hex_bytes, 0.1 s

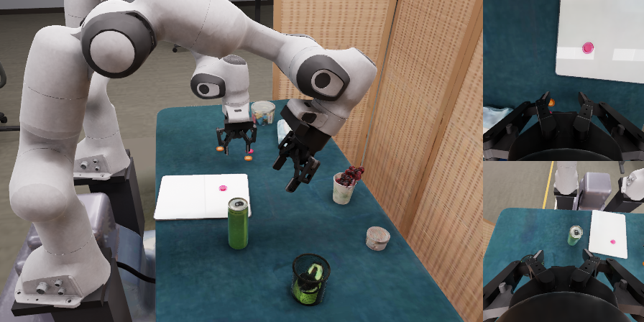R 101 575 760, -49 86 -13, -26 -1 97, 85. L -15 746 1147, 2 100 2, -99 2 -14, 61. Camera 831, 0 57 82, 100 0 0

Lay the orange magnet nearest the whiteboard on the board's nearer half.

80080080080080080000075478A86980080080031F
